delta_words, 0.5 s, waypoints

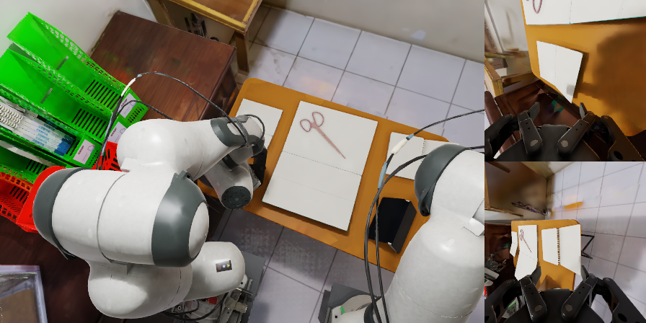R 486 1027 269, -59 78 21, 75 63 -22, 89. L -189 1019 370, -18 75 64, -20 61 -77, 89. Camera 1113, -14 95 29, 99 14 0

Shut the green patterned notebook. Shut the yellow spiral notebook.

R right 17 down 24 away 18 ccw 1 tipleft 4 open 1 L left 2 down 24 away 9 tipnear 1 cw 5 tipleft 2
